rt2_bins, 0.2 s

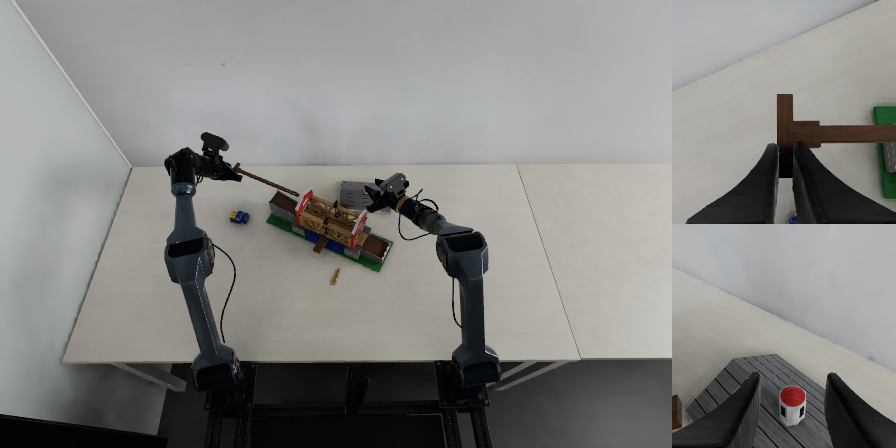R 580 -102 96, 75 61 -26, 63 -77 -1, 38. L 594 347 164, 54 -27 -79, -45 -89 -1, 9. Camera -170 17 1070, 53 0 -85, -1 -100 -1

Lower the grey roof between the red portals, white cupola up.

0 131 132 123 128 129 128 158 128 128 128 128 128 128 255
